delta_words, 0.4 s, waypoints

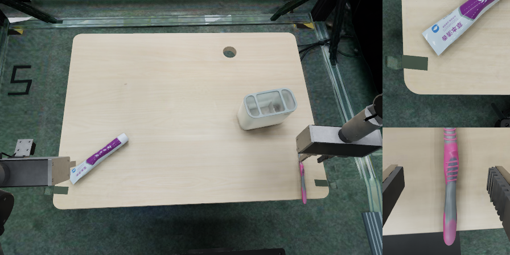R 366 725 185, 0 100 -6, 100 0 -5, 45. L -285 598 134, -2 95 30, 100 1 4, 92. Camera 807, 4 93 35, 100 -4 0

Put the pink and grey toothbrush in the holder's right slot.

R right 5 down 6 away 3 tipnear 1 open 1 L left 2 up 1 away 1 tipaway 0
